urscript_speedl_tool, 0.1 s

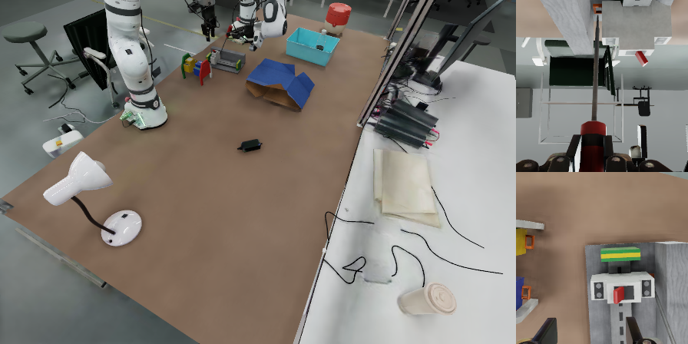R -242 674 1456, -1 100 1, 33 -1 94, 59. L -131 667 1510, -90 30 32, -33 1 -94, 22. Camera 858, 5 81 58, 100 -6 0

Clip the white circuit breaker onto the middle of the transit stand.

speedl(in_tool([-0.003, 0.090, 0.119, -0.01, -0.01, -0.11]), a=5) # right
rq_move(87) # right
speedl(in_tool([0.003, 0.012, 0.005, 0.01, -0.02, -0.02]), a=5) # left
rq_move(254) # left
